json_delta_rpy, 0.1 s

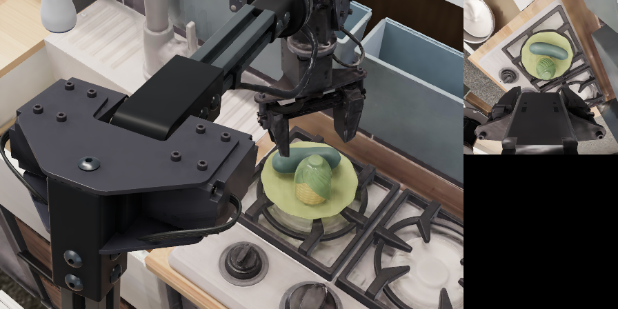R 337 64 122, -12 -18 -98, 83 -56 0, 55. Camera -18 -122 594, 49 38 -79, 61 -79 0

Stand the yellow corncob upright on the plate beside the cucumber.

{"done": true}
